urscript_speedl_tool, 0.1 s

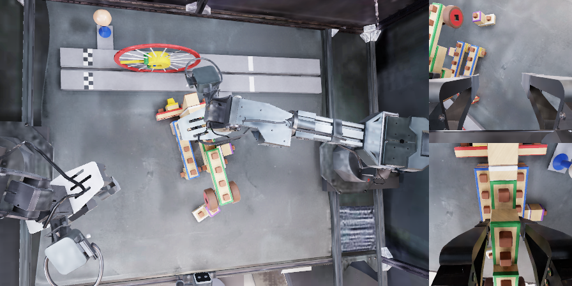R 173 720 82, 0 100 1, 96 0 28, 31. L -40 622 -56, 56 81 -15, -74 42 -52, 49. Camera 870, 27 96 7, 96 -27 0

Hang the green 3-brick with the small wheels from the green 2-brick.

speedl(in_tool([0.000, 0.005, 0.049, 0.00, 0.00, 0.00]), a=5) # right
rq_move(255) # right
speedl(in_tool([0.000, 0.000, 0.000, 0.00, 0.00, 0.00]), a=5) # left
rq_move(57) # left
